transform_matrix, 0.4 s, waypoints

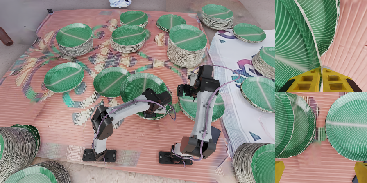R 285 -279 299, 46 1 -89, -3 -100 -2, 94. L 229 -53 173, 31 8 -95, -94 -12 -32, 3. Camera -185 -5 982, 57 2 -82, 3 -100 0
right matrix: 0.889 -0.026 0.457 0.285 -0.033 -0.999 0.009 -0.279 0.456 -0.023 -0.890 0.299; gripper: 0.094
left matrix: 0.141 -0.941 0.308 0.229 -0.989 -0.121 0.082 -0.053 -0.040 -0.316 -0.948 0.173; gripper: 0.003

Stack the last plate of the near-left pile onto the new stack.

right matrix: 0.890 -0.025 0.456 0.285 -0.033 -0.999 0.009 -0.279 0.456 -0.023 -0.890 0.299
left matrix: 0.101 -0.951 0.291 0.237 -0.994 -0.087 0.059 -0.098 -0.030 -0.295 -0.955 0.120; gripper: 0.000
